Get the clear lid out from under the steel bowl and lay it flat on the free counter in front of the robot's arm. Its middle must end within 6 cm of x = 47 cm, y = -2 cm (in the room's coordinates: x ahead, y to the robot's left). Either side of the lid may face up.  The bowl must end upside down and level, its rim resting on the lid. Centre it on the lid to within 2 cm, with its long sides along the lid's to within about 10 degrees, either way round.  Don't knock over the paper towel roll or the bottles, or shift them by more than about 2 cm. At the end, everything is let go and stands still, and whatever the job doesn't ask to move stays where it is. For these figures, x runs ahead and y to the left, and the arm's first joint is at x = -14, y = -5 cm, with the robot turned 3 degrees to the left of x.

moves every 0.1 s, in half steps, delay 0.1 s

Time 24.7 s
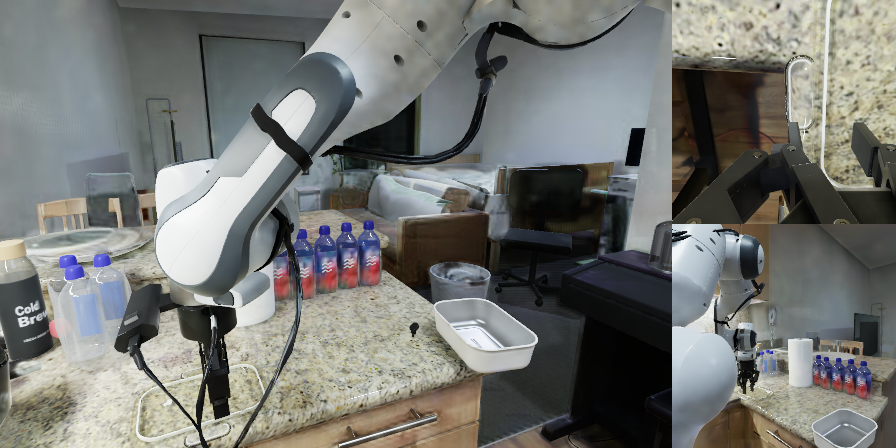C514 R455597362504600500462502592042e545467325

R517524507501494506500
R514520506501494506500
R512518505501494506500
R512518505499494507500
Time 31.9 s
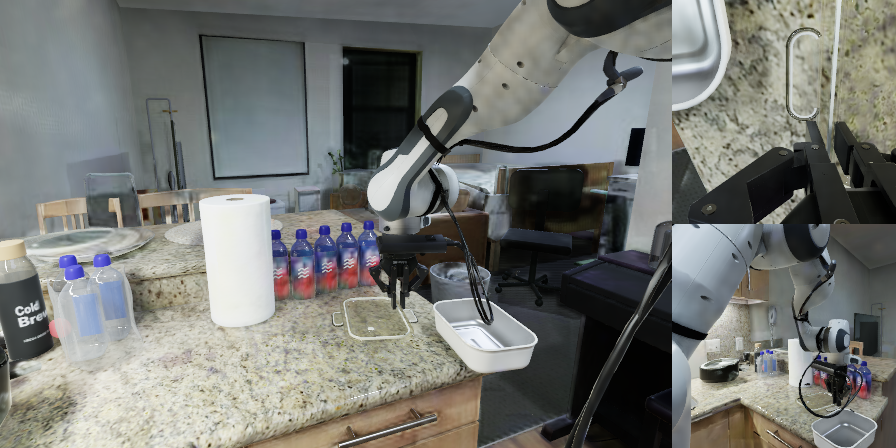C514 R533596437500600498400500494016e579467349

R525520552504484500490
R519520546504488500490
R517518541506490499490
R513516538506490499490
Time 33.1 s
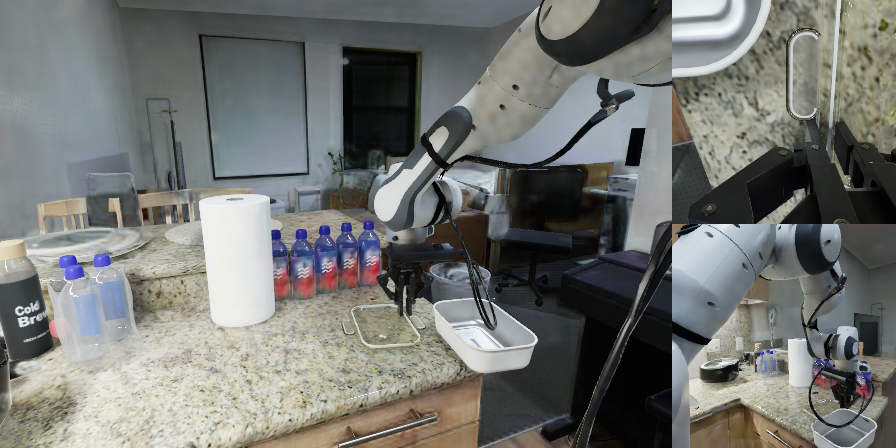C514 R538603442500600496401500489016e580473355

R509504536509492500490
R507504530507494501490
R504502521505496502490
R500502513
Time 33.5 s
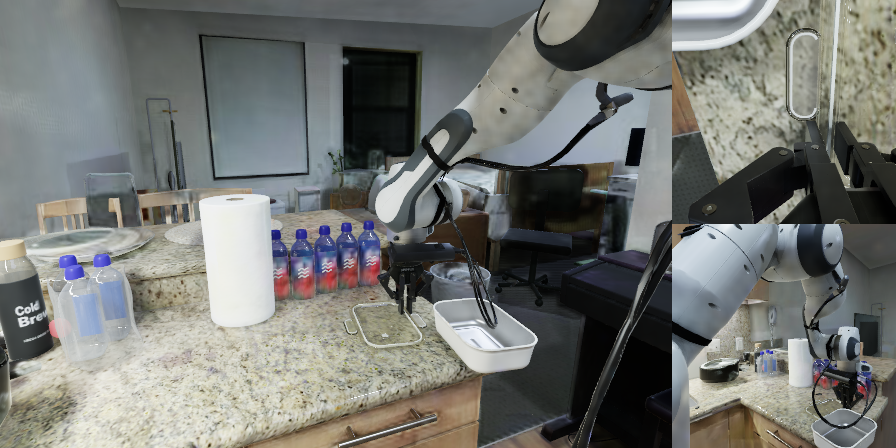C514 R539603445501600499401500486015e580474356

R499502507
hold
hold
hold
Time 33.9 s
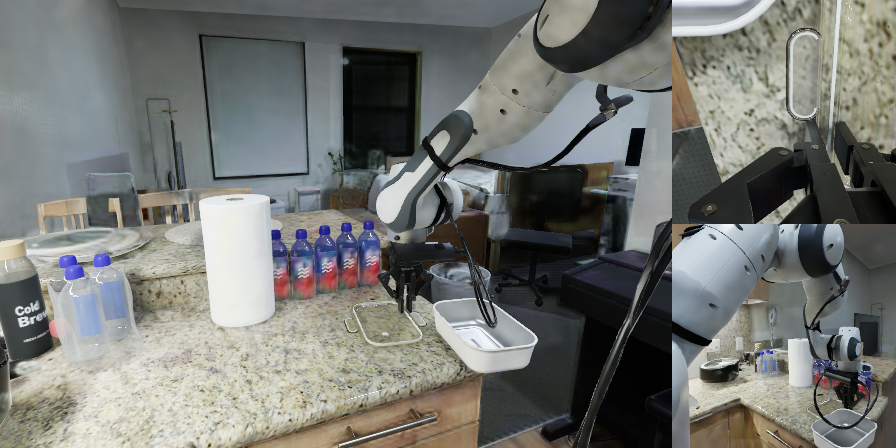C514 R539603446500600500401500485016e581474356

hold
R500500500500502500540
R500500500500502500540
R503474501500502504540
R505448497497502508540
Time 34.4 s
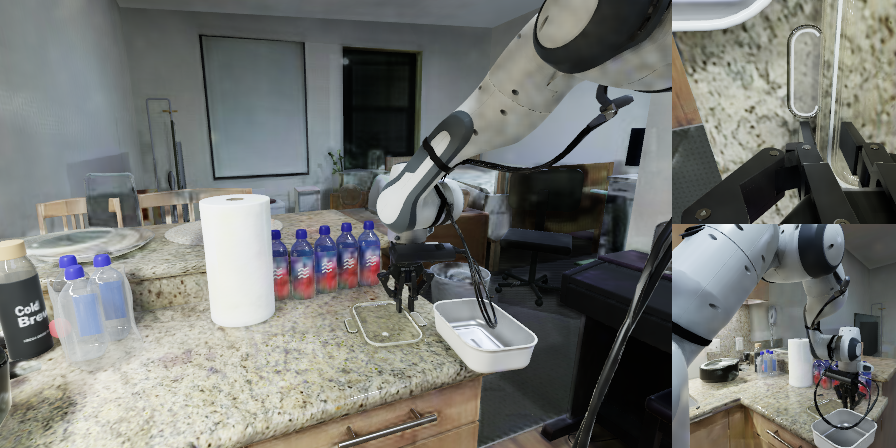C514 R539604447500600501401500485030e581474356

R517410485495500521540
R531380468492500533540
R553384446490500541535
R569402421486500543526
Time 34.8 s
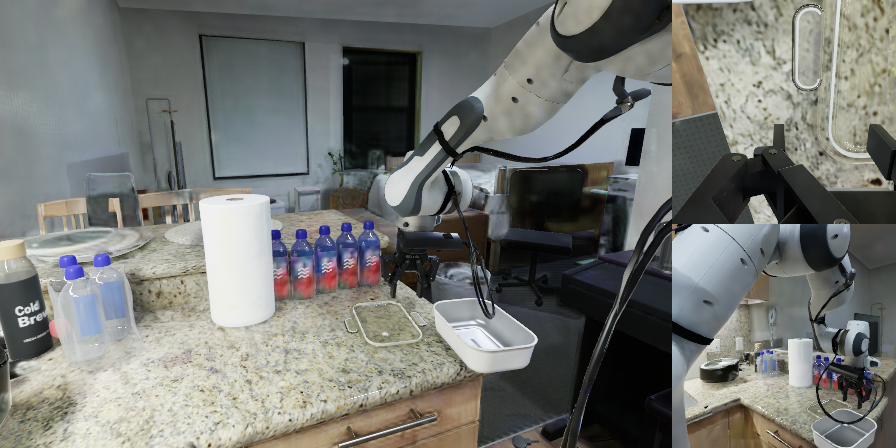C514 R541595451489599502402489485067e586471354

R559434411486498534517
R555450402486498534508
R549454398486496539500
R535458407488496533500
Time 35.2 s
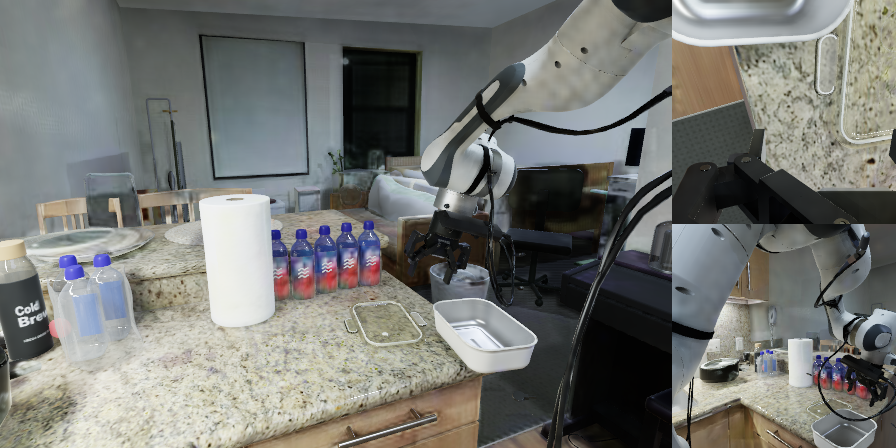C514 R552586446469595499406469486088e597464347

R544454407489496535500
R546450406488498538500
R534452414488498533500
R541450414490498537500
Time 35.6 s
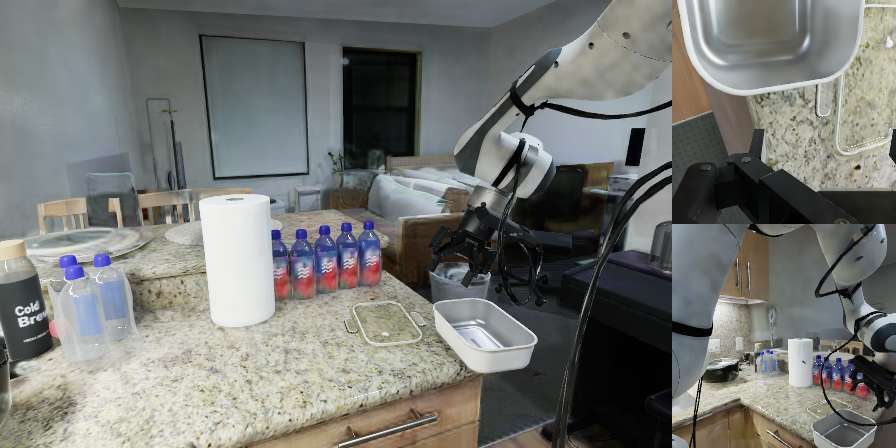C514 R561582438453588496413452487088e605460342

R541448414490496541500
R526454424492496536500
R531458425492498540500
R531460425490498546500
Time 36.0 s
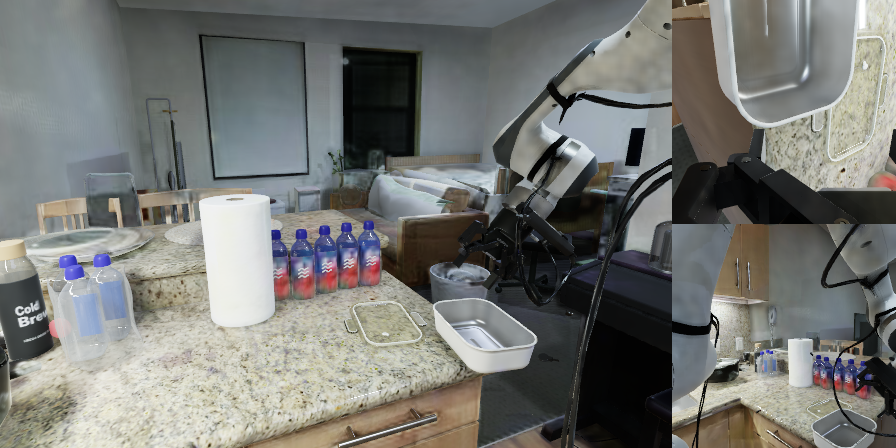C514 R570579431438578493423438488088e611459338

R533468424489498553500
R538474431489498557500
R535488441488500560500
R529498451489500562500
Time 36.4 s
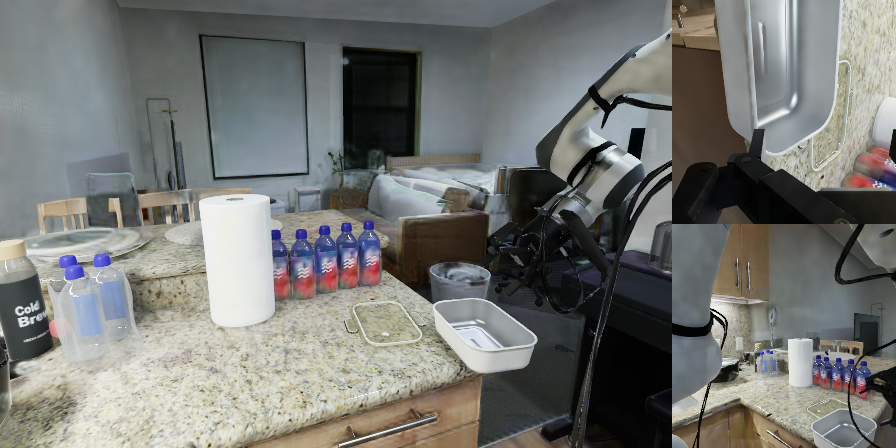C514 R579577422423563489438422491088e619461336

R523506466490500564500
R519510476491500565500
R519514484492500567500
R521514489492500567500e586620548
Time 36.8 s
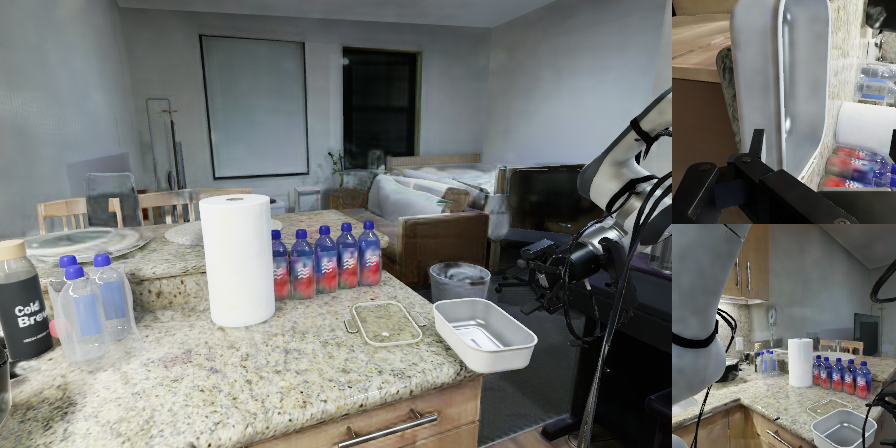C514 R586582415409540487460408495088e632470340

R520524492492500567500e581634548
R521532493491500565500
R504540500495500550500
R491546505497500538500
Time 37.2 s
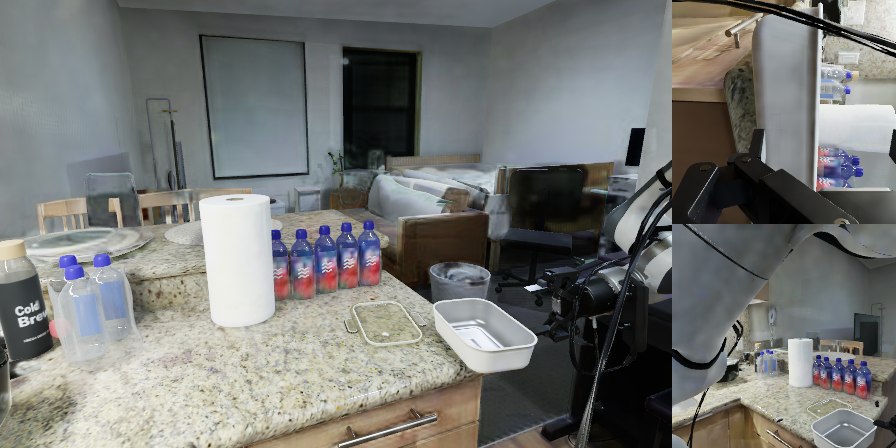C514 R591590411402514487486401499088e644488346

R471532504499498523500
R457514500499496516500
R462492500501494511500
R458478502501494506500
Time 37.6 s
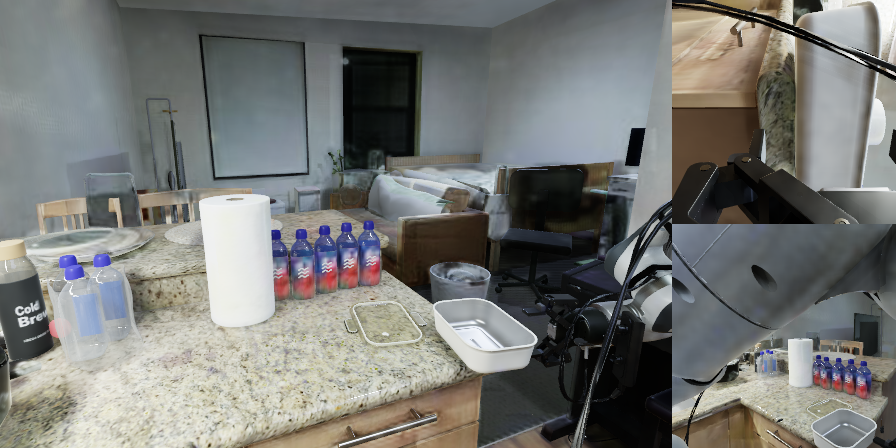C514 R588600411401503488497400501088e648501349

R458474502500496504500
R458472502
R464476501
R465476498
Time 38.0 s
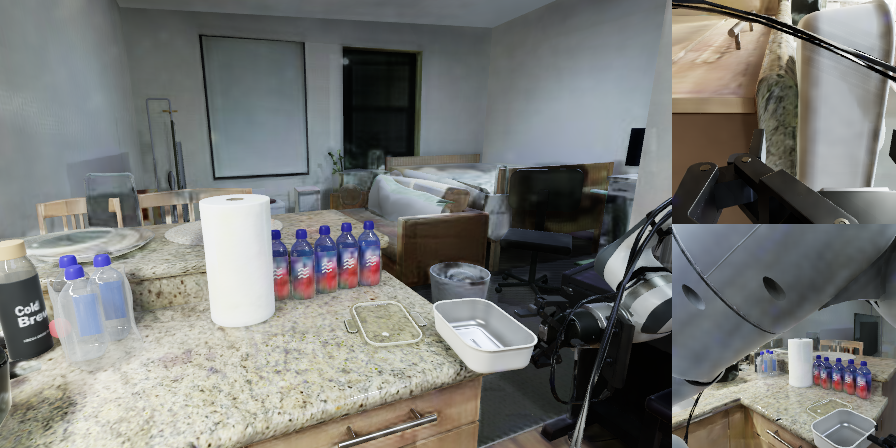C514 R584600411401502486498400500088e647502351

R465478498
R464476496
R462476497
R461476495
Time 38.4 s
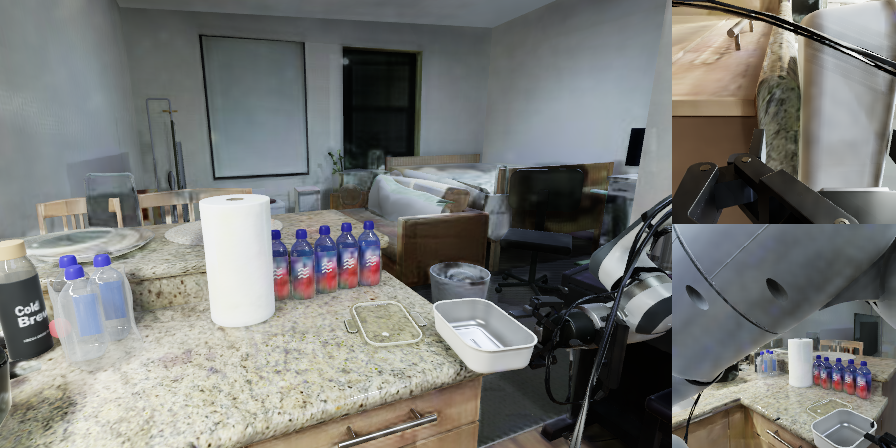C514 R582600411401502485498400500088e647502351

R462476497
R469476496
R474474498
R478474498
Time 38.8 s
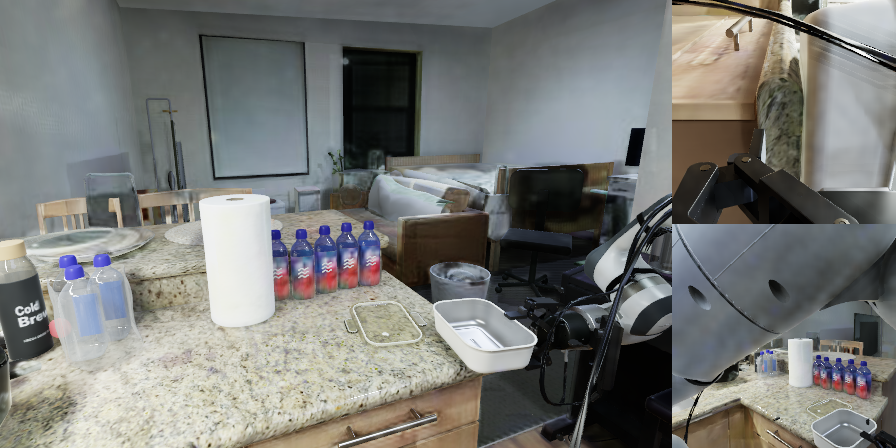C514 R579601410401501485499400500088e646502352

R481474498
R481472498
R485476497
R491480496
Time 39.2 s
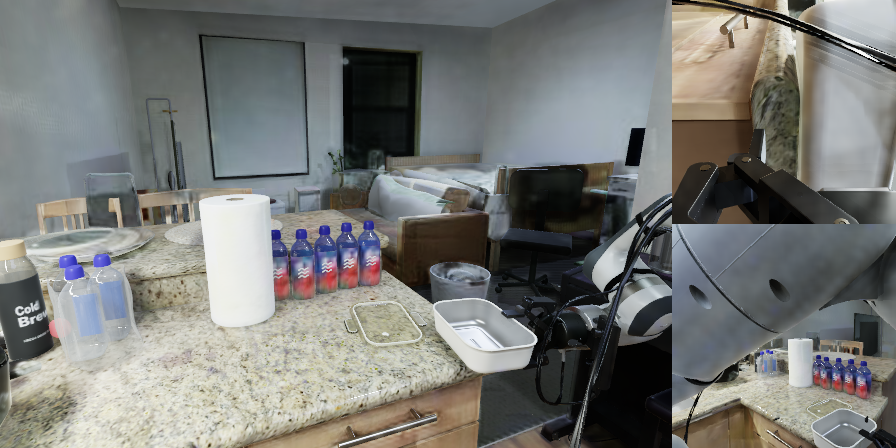C514 R577600411401500486500400500088e646502352

R497486495
R503492496
R504498495
R504504498
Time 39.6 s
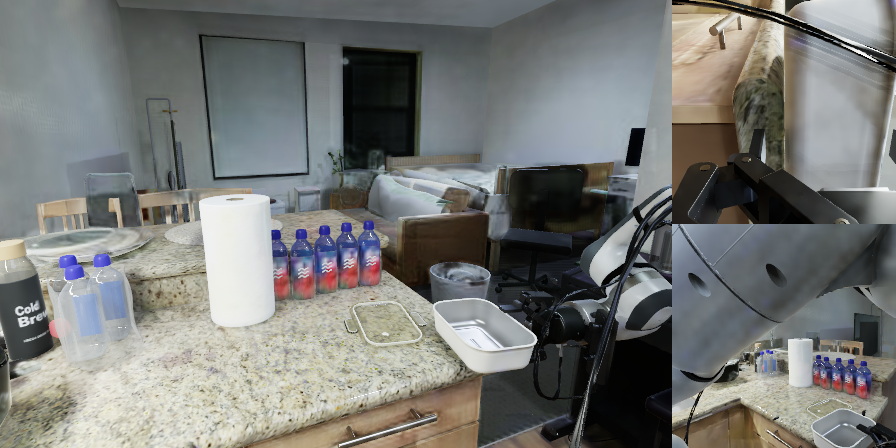C514 R576597410401500486500400500088e645499352

R502506499
R500506500
hold
hold
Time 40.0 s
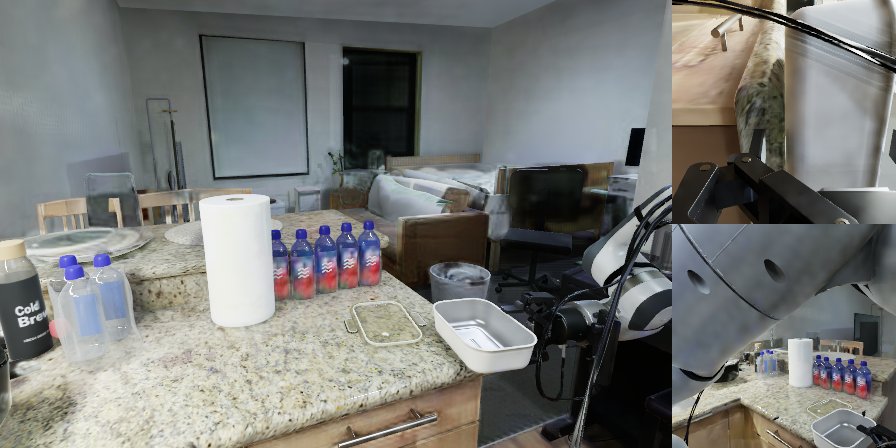C514 R577597410401501486499400501088e645498351

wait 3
R502502504
R502502504
R502502504501500502460
R502502504501500502460
R502500504500500500460
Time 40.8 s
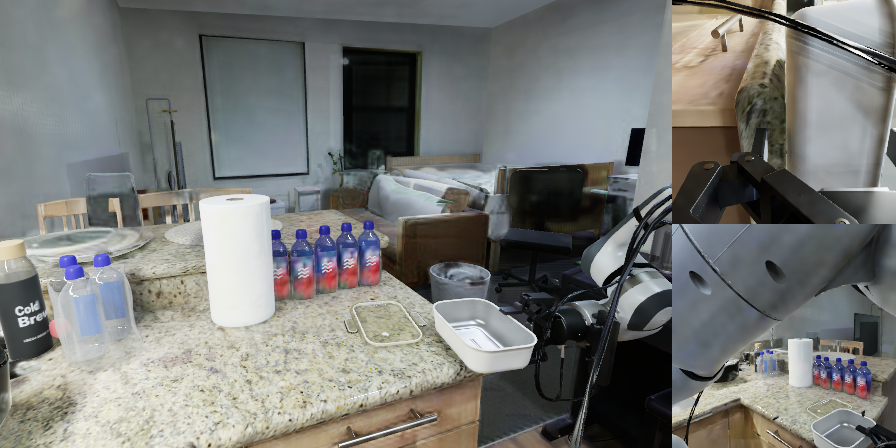C514 R576597410401501486499400500081e644498352

R502500504500500500460
R502498504500500500460
R500500500500500500460
R500500500500500500460
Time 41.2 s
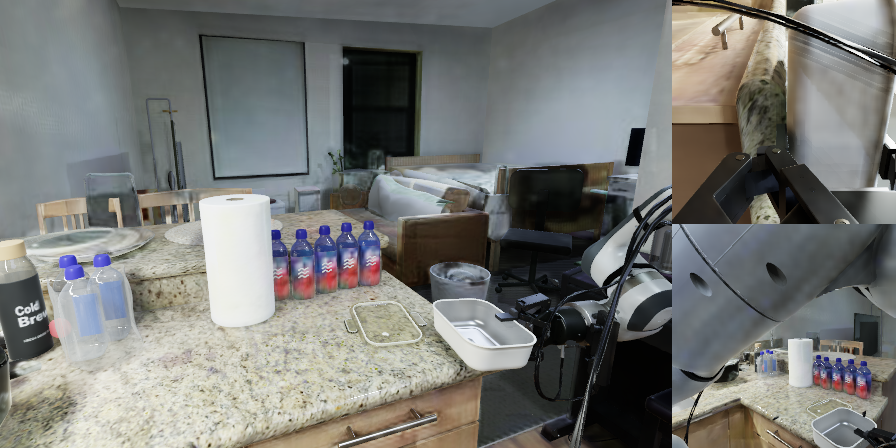C514 R577597410401500486500400500059e644499352

R500500500500500500460
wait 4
R500476500
R500454500
R482420505493500499490
R464388509488500499490
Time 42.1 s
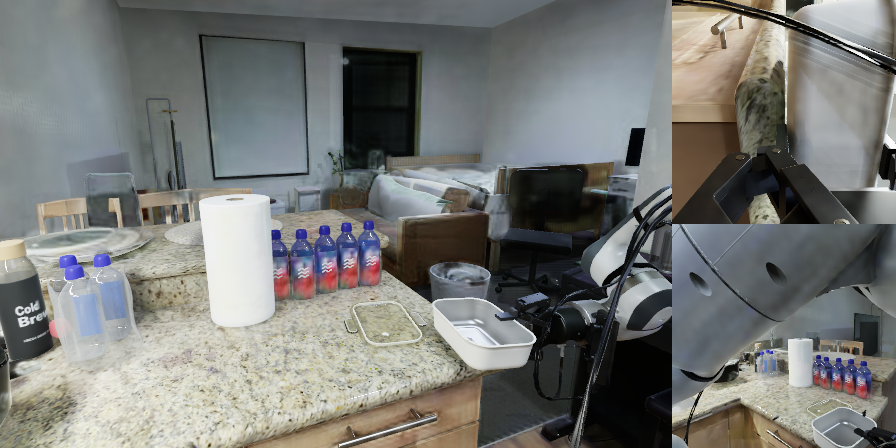C514 R576597411401500486500400500059e644498352

R434374512478498496490
R413374511470498495490
R401384509465496493490
R394396508463498490490
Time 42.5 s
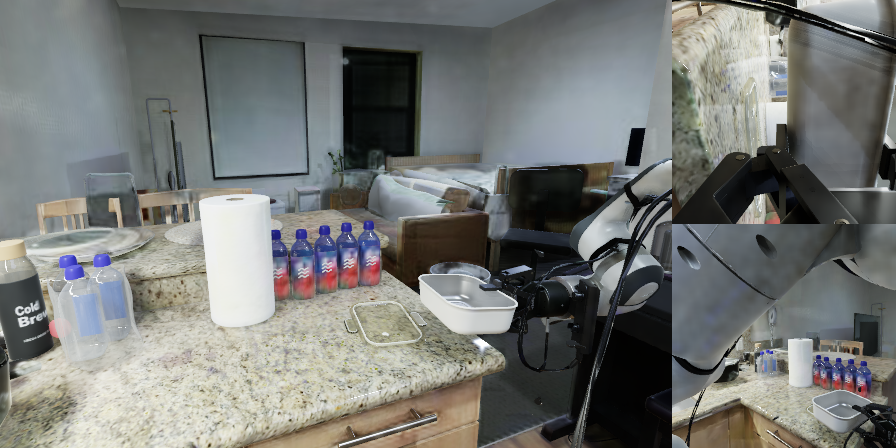C514 R568582416401498487501400507059e640490351

R423432499425498482490
R455460492388498475490
R485482488361500471490
R502490487347502471490
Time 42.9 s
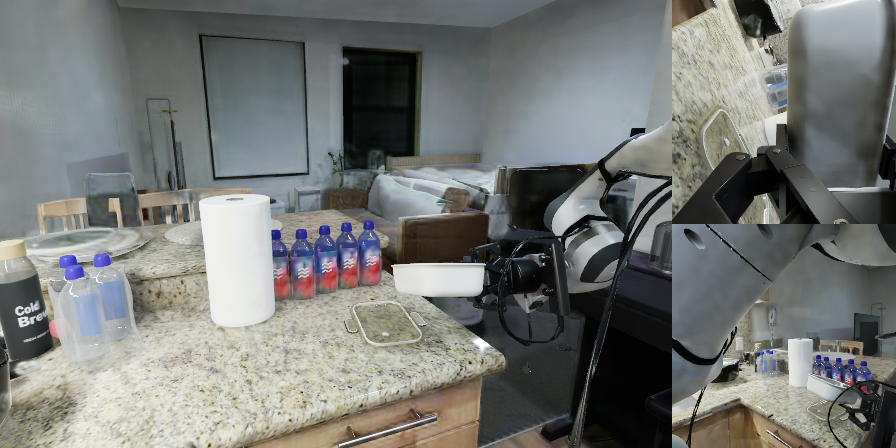C514 R556572418401498484495410543059e633483351

R507490487341502472490
R504484487338500474490
R500478487336500475490e452466503
R498476488336498475490e449464502
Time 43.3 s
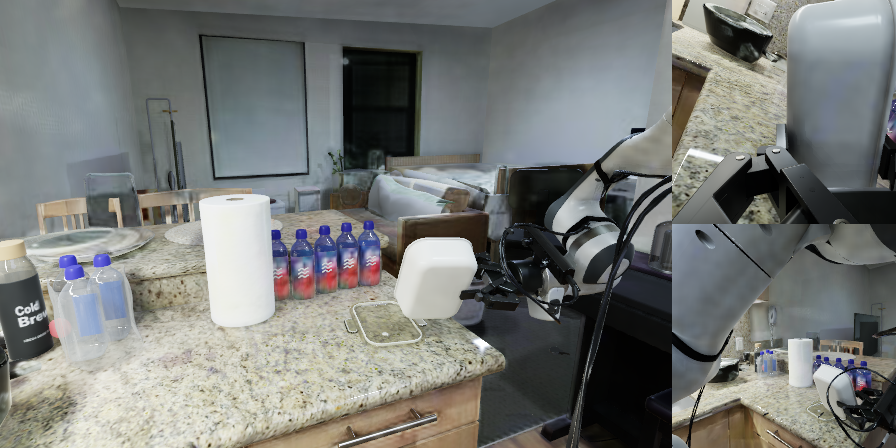C514 R557574418401500486487466593059e630482352

R496474488336498475490
R496474488340498475490
R497472490380498481490
R499472489378500482490
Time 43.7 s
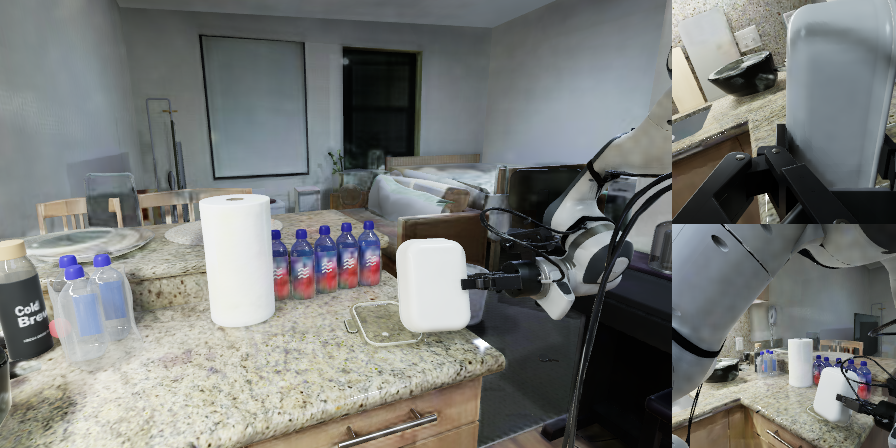C514 R556574417401501485487542590059e625480354

R501472488366500481490
R501474488349500479490
R501474488342500478490
R473480505384502477490
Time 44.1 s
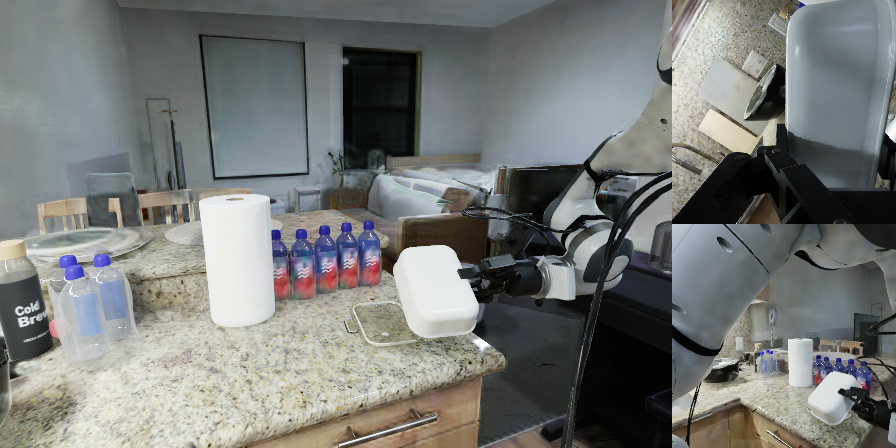C514 R557574417401500485493589545059e622479355

R448484522428502474490
R432488533461502473490
R421494543480502470490
R417496548488502468490
